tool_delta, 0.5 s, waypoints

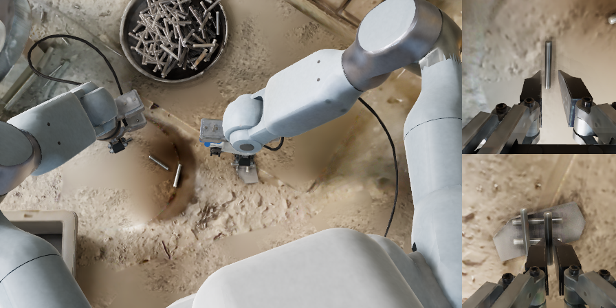R 32 1394 253, 1 100 0, 8 0 100, 7. L -255 1405 282, 0 100 1, 46 0 -89, 16. Camera 1438, 0 98 18, 100 0 0

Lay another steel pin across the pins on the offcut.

R501502513500501500493 L500499521500499500501
